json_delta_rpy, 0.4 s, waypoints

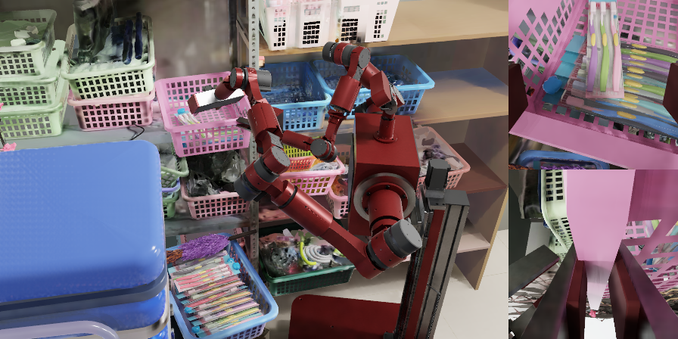R 460 -57 1123, 91 -42 0, -1 0 -100, 11. L 572 -39 1176, 46 -58 -67, -79 -62 0, 71. Camera 191 1491 2012, 12 -82 -56, -99 -14 0

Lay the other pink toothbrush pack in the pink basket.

{"right": {"position": {"x": 0.1, "y": 0.1, "z": -0.1}, "grip": 0.00}, "left": {"position": {"x": -23.6, "y": 111.2, "z": -8.4}, "rotation": {"roll": 0.0, "pitch": 0.5, "yaw": 2.9}, "grip": 0.77}}
